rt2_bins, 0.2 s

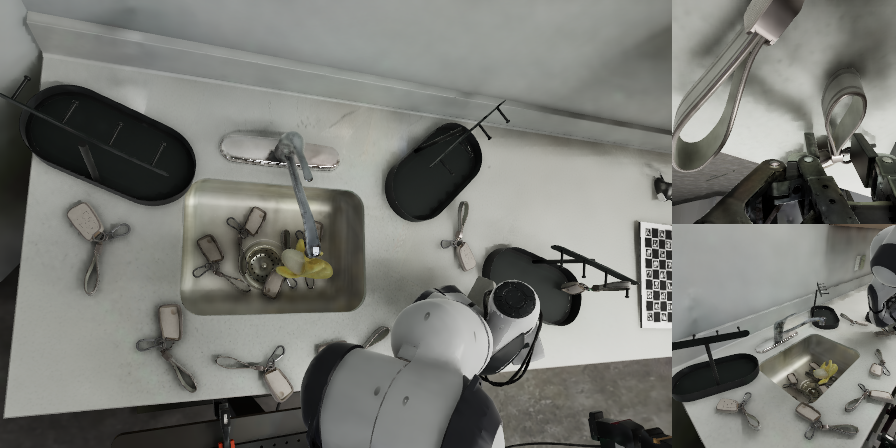R 317 -560 175, -28 -62 -74, 82 -55 14, 30. Camera 441 204 1018, 15 -36 -92, -4 -93 36

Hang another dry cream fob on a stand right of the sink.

0 126 124 128 128 128 128 167
